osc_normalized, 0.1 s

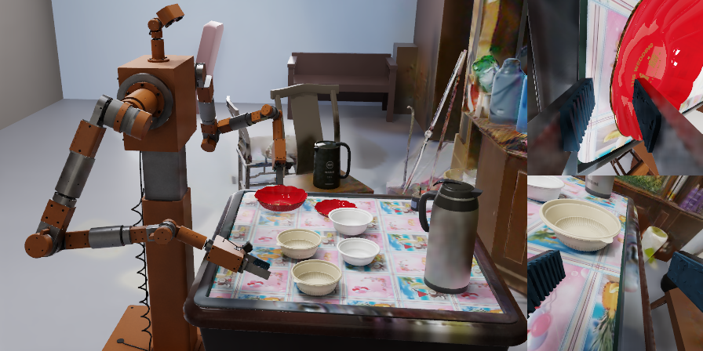R 376 -391 86, 92 0 -40, 12 -95 28, 88. L 359 370 56, 9 -55 -83, 14 -82 55, 31. Camera 518 -1777 871, -10 93 -34, 99 10 0

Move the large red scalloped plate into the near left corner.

[0.000, 0.000, 0.000, 0.000, 0.000, 0.000, -1.00, 0.002, -0.007, -0.010, 0.000, 0.000, 0.000, 0.32]
